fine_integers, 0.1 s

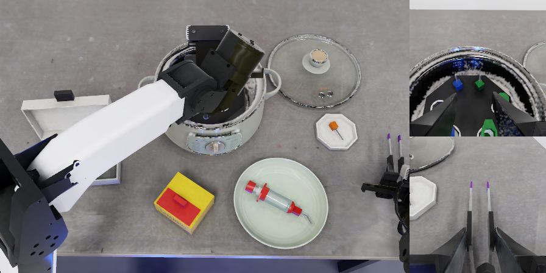R 314 -387 40, 87 -13 -47, -15 -99 0, 28. L 447 8 202, 79 2 -62, 3 -100 2, 36. Camera -1 5 754, 47 2 -88, 4 -100 0
31436,-38703,4037,26192,-1893,15750,2756,44693,752,20166,28256,555,13716,3561

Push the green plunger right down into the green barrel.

31433,-38702,4033,26191,-1884,15747,2638,45261,-1104,18977,28587,447,13369,3546
